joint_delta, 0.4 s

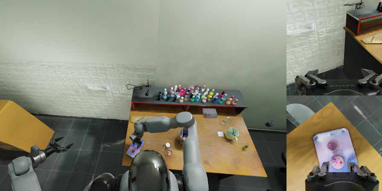R joints 22 85 -87 87 32 -22 -52, 339 109 28, -19 20 -96, 71 71 0, 42. L joints 135 -39 -113 -91 -41 24 75, 307 589 284, 73 -39 -57, -47 -88 0, 102. Camera -69 2 1272, 62 2 -78, 0 -100 -3

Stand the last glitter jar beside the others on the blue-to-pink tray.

R499498501498500500498501
